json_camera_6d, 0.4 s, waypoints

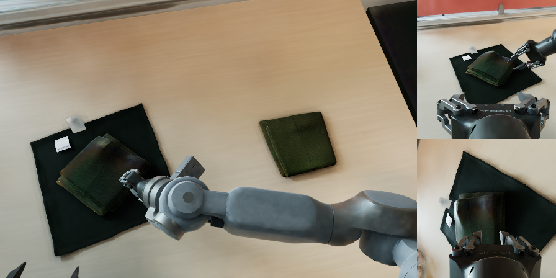R -188 105 990, -50 -2 86, 61 70 37, 35. L -299 238 813, 6 -46 88, 100 6 -4, 102. Camera 1003, 0 -43 -90
{"right": {"position": [-0.188, 0.105, 0.990], "rotation": [0.610, -0.716, 0.339, 0.612, 0.697, 0.373], "gripper": 0.035}, "left": {"position": [-0.299, 0.238, 0.813], "rotation": [0.037, -0.885, -0.464, 0.997, 0.062, -0.039], "gripper": 0.102}}

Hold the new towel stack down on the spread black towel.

{"right": {"position": [-0.187, 0.101, 0.983], "rotation": [0.608, -0.718, 0.338, 0.610, 0.695, 0.381], "gripper": 0.036}, "left": {"position": [-0.299, 0.238, 0.813], "rotation": [0.037, -0.885, -0.464, 0.997, 0.062, -0.039], "gripper": 0.102}}
